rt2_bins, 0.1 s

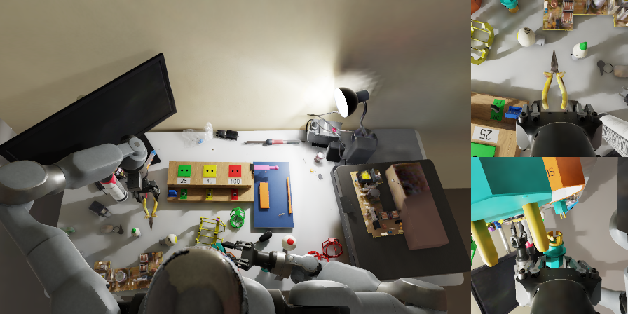R 215 -11 153, 23 97 4, -94 21 28, 34. L 421 251 47, -20 -4 -98, -13 99 -1, 55. Camera -20 -39 1305, 44 -3 -90, -2 -100 2

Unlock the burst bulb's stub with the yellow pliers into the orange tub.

0 128 128 128 128 128 128 255 128 128 126 128 128 128 222
